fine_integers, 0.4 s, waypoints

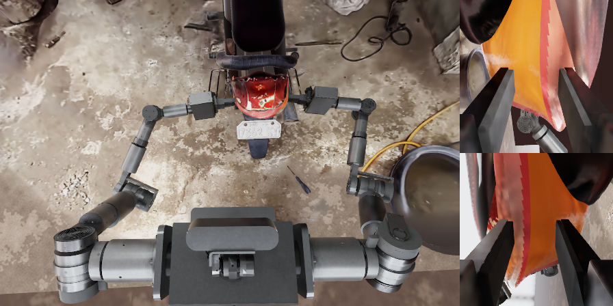R 577 -231 705, 11 99 1, 6 1 -100, 23. L 564 -1 705, 15 -99 1, -6 0 100, 24. Camera 35 -2 1682, 31 1 -95, -1 -100 -1
57650,-23143,70480,-15570,439,-1309,2322,56439,-142,70454,15619,764,1656,2382

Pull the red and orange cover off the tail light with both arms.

57250,-23041,70299,-15566,265,-1522,1962,55939,-232,70137,15609,554,1868,1946
